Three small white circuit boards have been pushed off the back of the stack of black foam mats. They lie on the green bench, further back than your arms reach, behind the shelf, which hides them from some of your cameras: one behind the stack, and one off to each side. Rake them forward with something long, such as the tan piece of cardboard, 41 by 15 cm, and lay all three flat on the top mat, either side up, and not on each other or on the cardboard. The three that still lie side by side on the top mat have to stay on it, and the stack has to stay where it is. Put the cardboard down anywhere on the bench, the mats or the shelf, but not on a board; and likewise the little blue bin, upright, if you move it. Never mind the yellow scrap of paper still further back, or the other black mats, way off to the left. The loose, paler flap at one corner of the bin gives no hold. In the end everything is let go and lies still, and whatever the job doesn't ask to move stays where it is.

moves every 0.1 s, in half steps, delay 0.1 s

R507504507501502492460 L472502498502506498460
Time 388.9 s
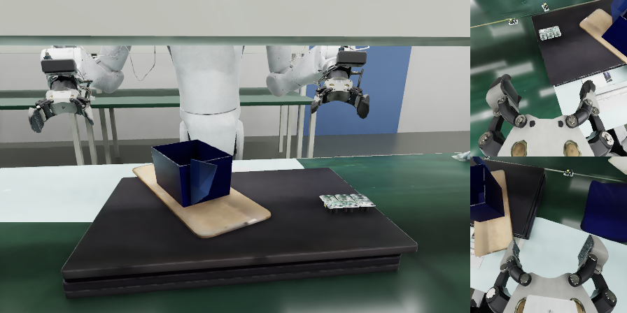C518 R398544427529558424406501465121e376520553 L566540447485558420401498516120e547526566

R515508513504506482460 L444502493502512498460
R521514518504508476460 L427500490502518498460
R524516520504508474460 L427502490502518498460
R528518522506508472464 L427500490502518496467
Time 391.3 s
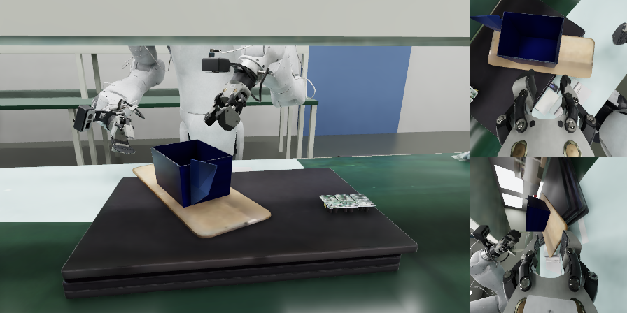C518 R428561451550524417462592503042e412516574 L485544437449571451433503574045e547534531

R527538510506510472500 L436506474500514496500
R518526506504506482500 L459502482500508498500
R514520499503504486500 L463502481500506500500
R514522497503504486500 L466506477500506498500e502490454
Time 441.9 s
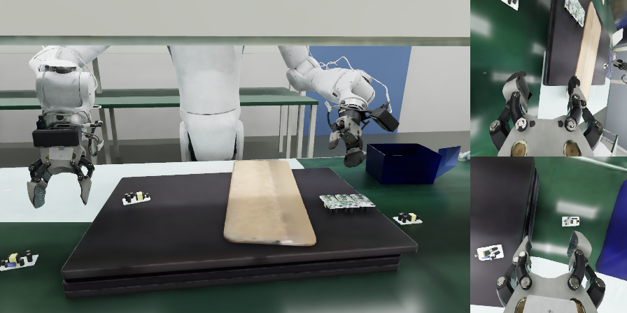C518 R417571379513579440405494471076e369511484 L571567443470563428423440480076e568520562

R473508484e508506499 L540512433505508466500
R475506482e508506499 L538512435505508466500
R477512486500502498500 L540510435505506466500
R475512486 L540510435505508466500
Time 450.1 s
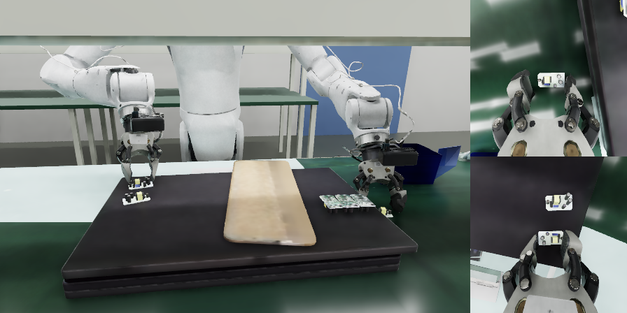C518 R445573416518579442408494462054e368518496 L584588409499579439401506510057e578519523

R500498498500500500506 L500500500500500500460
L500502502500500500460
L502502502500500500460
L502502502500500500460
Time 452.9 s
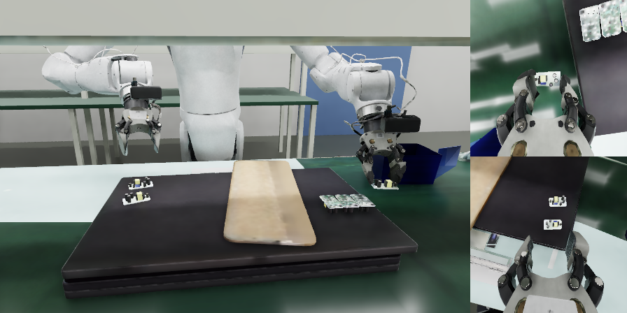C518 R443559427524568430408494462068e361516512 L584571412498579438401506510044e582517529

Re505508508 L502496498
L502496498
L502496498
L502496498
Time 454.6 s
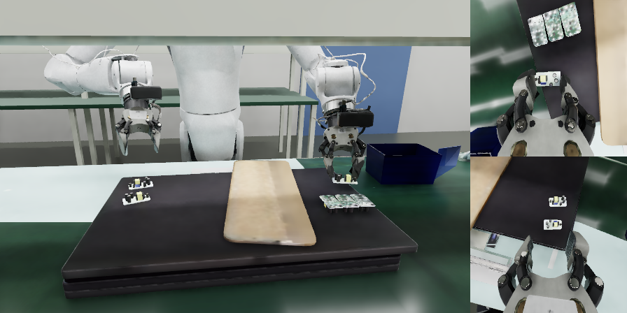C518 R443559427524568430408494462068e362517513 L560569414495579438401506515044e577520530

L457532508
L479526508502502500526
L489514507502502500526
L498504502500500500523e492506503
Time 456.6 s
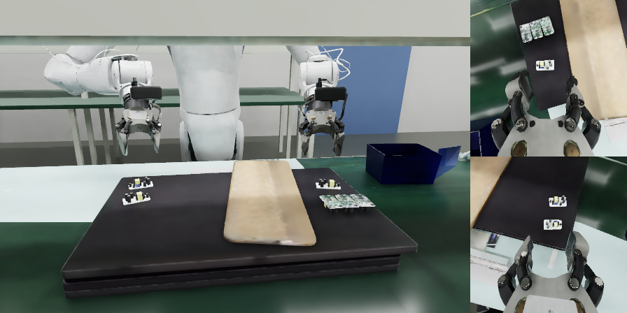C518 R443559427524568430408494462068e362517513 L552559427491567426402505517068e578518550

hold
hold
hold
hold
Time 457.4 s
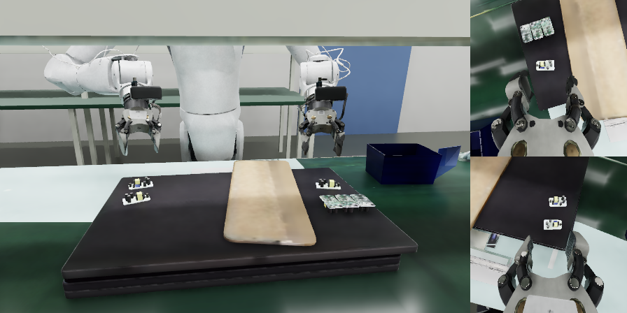C518 R443559427524568430408494462068e362517513 L552559427491567426402506517068e578518550

done
